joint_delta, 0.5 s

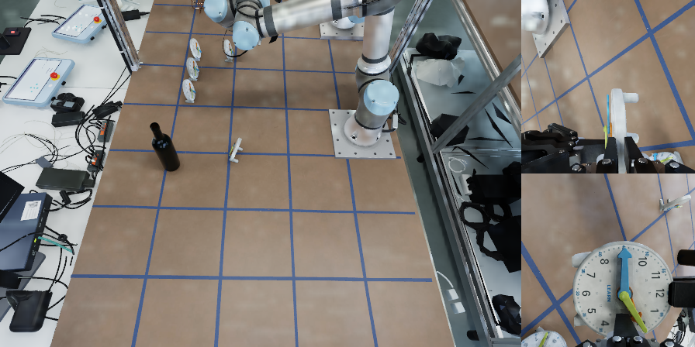R joints 96 -84 126 -160 -53 -139, 489 -20 206, 30 64 -70, 30 64 71, 0. L joints -94 -106 -95 -90 50 -151, 487 39 231, -30 -64 -71, 29 65 -70, 10. Camera 449 1126 1008, -3 -48 -88, -100 -2 4

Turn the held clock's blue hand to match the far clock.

R506471510515497506501 L500500500500500500490
